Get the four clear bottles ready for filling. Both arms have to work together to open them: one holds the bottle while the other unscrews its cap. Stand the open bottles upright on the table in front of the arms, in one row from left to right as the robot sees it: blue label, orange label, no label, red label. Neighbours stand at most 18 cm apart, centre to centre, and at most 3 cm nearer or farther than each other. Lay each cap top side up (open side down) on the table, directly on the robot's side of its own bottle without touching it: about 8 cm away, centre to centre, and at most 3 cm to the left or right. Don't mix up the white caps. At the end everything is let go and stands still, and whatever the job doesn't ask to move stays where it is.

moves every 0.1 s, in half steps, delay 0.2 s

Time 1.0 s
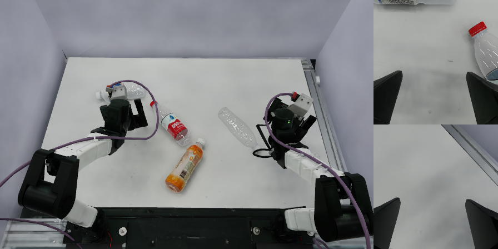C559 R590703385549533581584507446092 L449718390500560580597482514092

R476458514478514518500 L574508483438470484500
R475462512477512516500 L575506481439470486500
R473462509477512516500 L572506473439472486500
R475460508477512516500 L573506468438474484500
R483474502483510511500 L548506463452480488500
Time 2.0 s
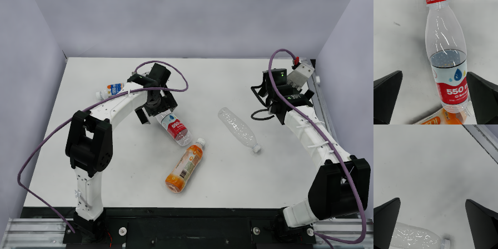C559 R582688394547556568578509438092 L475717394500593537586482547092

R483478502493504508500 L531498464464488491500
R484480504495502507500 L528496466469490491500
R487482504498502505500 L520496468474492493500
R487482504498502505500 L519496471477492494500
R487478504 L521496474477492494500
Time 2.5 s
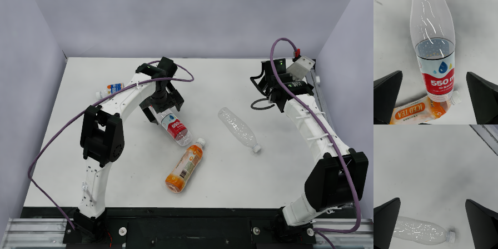C559 R580686394546561564576510436092 L480718392503597522582485555092

R487472509500502504500 L524496477477492494500
R487474509 L522496478477494494500
R489480505 L516498474480496496500
R491484504 L510496475483496497500
R492486502 L506496477488498499500
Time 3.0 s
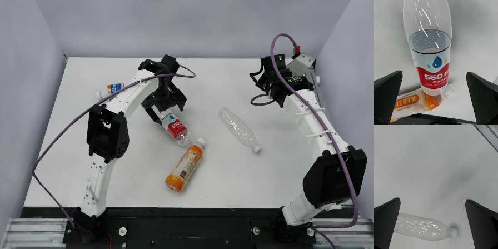C559 R579684395545563563576510435092 L483718392506599515580486559092

R493486504 L506494481490498498500
R492484506 L505494484491498500500
R495486507 L505494484491500500500
R498490505 L505496487493500499500
R501496502 L504500489
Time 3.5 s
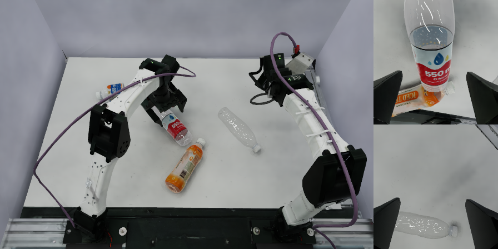C559 R578683395545563563576511436092 L483717390506599512579488560092

L501502493
hold
hold
hold
hold
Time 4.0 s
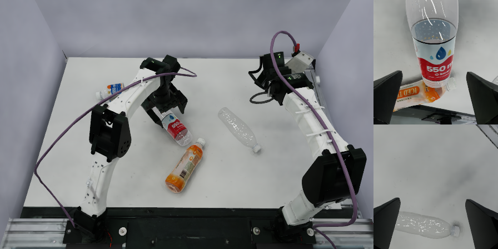C559 R578682395545563563575511435092 L484717388506599509579490561092

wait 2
R501500497499502503500 L505528502496496502500
R497500495498502505500 L510556502493492504500
R491502491496502511500 L510580502490492507500
R487506487494500514500 L508592503490494507500
R480512483492500520500 L503580501492496506500
R474516479491500522500 L497566499496498504500
R471516477491500527500 L496542500
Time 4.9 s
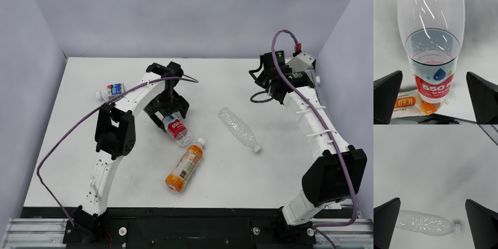C559 R577682394543565562574514434092 L485729389503600503577496563092

R468516476490498529500 L496526500
R465512475489498532500 L496516500
R464510473489498532500 L495516498
R464508473490500534500 L493514495497498504480
R463510471488500535500 L495508494497498504480
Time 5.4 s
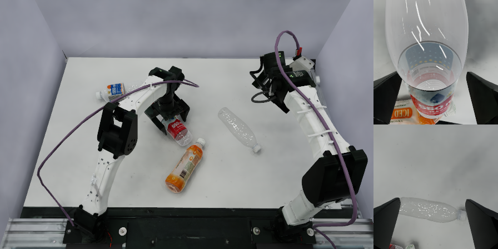C559 R573683391534574558571520433092 L486732389503600503577496564092

R463508469488502535500 L496506497499500503464
R463504469488502535500 L496506497499500503477
R460502469488502535500 L496504497499500503460
R462504468486502536500 L496502497499500503460
R459502467487502538494 L496478497502500499460
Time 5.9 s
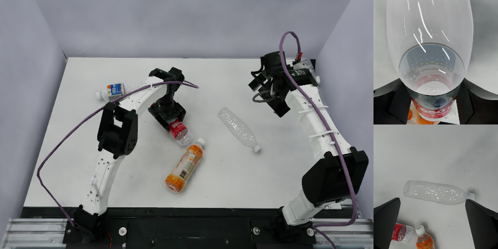C559 R567685387522582553566528430092 L486733389503600502577496564052

R459500467487502538494 L496454497505500497460
R462498468486502536492 L486430512512510501460
R465496470488502535500 L477406525519518502490
R472494476490502529500 L471396532521522503490
R471494474488502530500 L469388537530530507490
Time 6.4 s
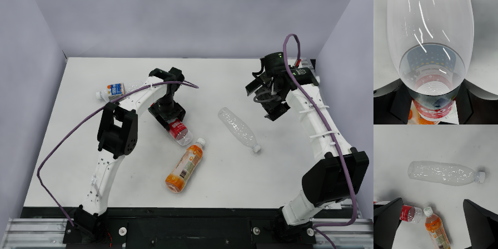C559 R560685383508588547560533427083 L485732389503600502578496563053

R469492473487504533500 L463390529536536514490
R463492471486504536492 L462394523538542519490
R463492469485504537492 L468394520544546521490
R461492470485504537491 L473406513545546522490
R461490470485504537500 L485426505545548522490
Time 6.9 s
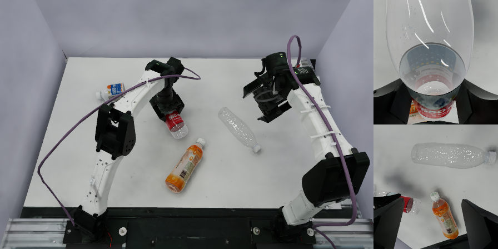C559 R555685380496591542553537424076 L482719394499599517588493547053

R461488470484504539494 L496440504546548522490
R461488470484504539500 L500444509550548520490
R461486470483504538494 L504444513552546519490
R459486471481502538500 L506442517555546517490
R458486469481502538494 L511444517558544518490
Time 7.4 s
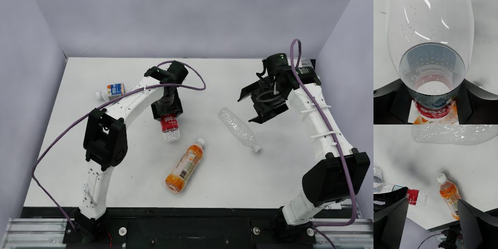C559 R549684377482592535545540420069 L481715388494594534598499519053

R459484471481502538500 L511448513558544518490
R460484473479502539494 L515448513557542516490
R460486473479502539500 L518446513557542516490
R460486473478504538494 L520446513559542515490
R458486474477502538500 L521446510558542514490
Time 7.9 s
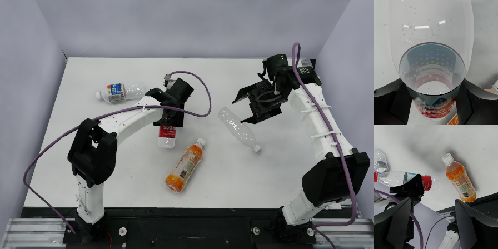C559 R543682373466590528537540416060 L482716382497584554599509492053

R458488474476502537494 L521446507558542514490
R457490472474502538500 L524444508560540513490
R457490472474502538500 L527442509559540511490
R458490469474500538500 L530440505559538511490
R458492469474500538500 L530438505559538511490
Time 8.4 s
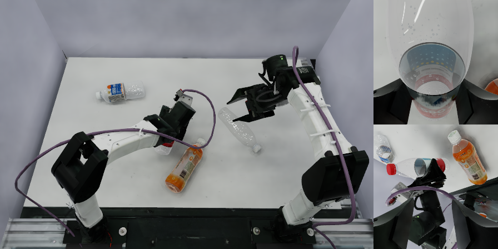C559 R537680372453585522528539412053 L485717375506571570592524468052

R458496469473500536500 L531436505558538509490
R459500471472498534500 L533434504558538509490
R457498472476498532500 L534430505557538507490
R464500478480496528500 L529428513547526501490
R466502477481496525500 L529424514547524499490
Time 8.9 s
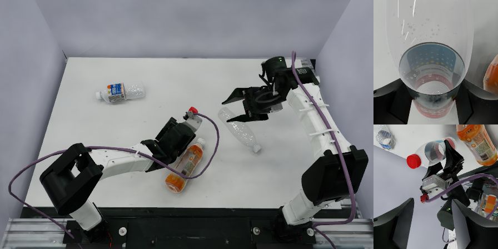C559 R532678369442580516521533408053 L488719370519557580576542451052

R470502479485498523500 L528424515544522498490
R470504479485498523500 L527430509542522499490
R473504482486496521500 L521436510534516497490
R476500483489496519500 L524432513533514495490
R476500483489496519500 L526430512531516496490
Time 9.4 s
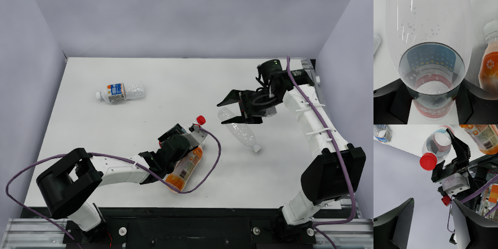C559 R528679368437577511519529406053 L491717368529547584565555447052

R473504482489496519500 L528432506532518497490
R475506481488496517500 L525436505530518496490
R480504483490496516500 L521440507525514492490
R486500485492496515500 L518442509521510489490
R488500484491496513500 L518444509518506487490
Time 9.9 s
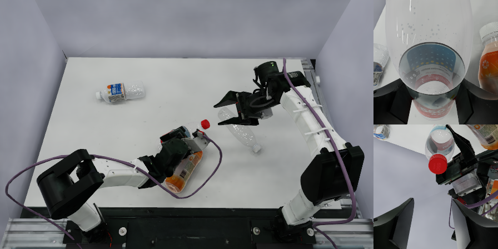C559 R526679367434575510518528406053 L493714368534540585557563447052

R489500483491496513500 L515446508516504488490
R489502483491496513500 L514450506513504487490
R490500485493496513500 L513452507513504487490
R493496490496498509500 L513456507512502488490
R496492496499498507500 L509470504509502491490
